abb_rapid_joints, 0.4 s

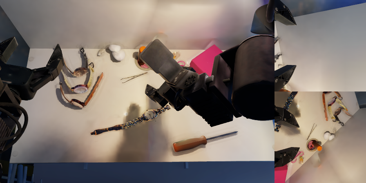R joints -131 -45 129 -134 -123 30 -41, 414 -82 116, 52 21 -83, 69 -68 25, 57. L joints 2 10 11 -157 22 75 -1, 484 218 195, 95 -17 -27, -18 -98 -1, 103. Camera 152 -1 703, 36 -4 -93, -1 -100 4
T_ROB_R: MoveAbsJ [-130.6,-45.4,128.7,-134.3,-123.2,29.7,-41.2], vmax, fine, tool0;
T_ROB_R: g_MoveTo 57.0;
T_ROB_L: MoveAbsJ [1.5,10.2,11.4,-157.4,21.7,75.0,-1.1], vmax, fine, tool0;
T_ROB_L: g_MoveTo 103.0;

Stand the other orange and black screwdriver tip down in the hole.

T_ROB_R: MoveAbsJ [-136.4,-38.1,124.3,-130.9,-128.6,47.0,-34.1], vmax, fine, tool0;
T_ROB_R: g_MoveTo 57.7;
